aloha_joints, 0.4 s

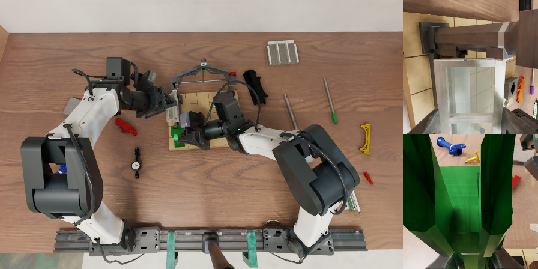R joints 34 116 55 23 -58 -31, 299 102 86, -8 94 -32, 100 8 -3, 22. L joints -3 108 73 -37 43 -16, 398 133 100, 22 -68 -70, 4 -71 70, 47. Camera 62 32 784, 33 -1 -94, 0 -100 0
[-0.057, 1.882, 1.269, -0.643, 0.747, -0.272, 0.51, 0.594, 2.018, 0.961, 0.404, -1.014, -0.549, 0.24]

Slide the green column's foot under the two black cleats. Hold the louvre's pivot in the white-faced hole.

[-0.057, 1.882, 1.269, -0.643, 0.747, -0.272, 0.03, 0.579, 2.044, 1.005, 0.384, -1.016, -0.561, 0.00]
